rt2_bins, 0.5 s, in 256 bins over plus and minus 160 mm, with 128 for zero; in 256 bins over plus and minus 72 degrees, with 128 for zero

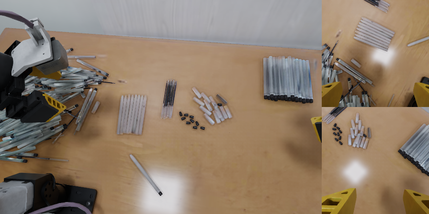R 214 -236 219, 46 39 -80, 65 -76 0, 48. L 205 259 226, 17 -41 -90, -88 -47 4, 75. Camera 56 6 554, 38 13 -91, 14 -99 -8

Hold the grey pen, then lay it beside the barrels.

0 99 188 76 133 124 159 171 90 70 74 127 128 53 82
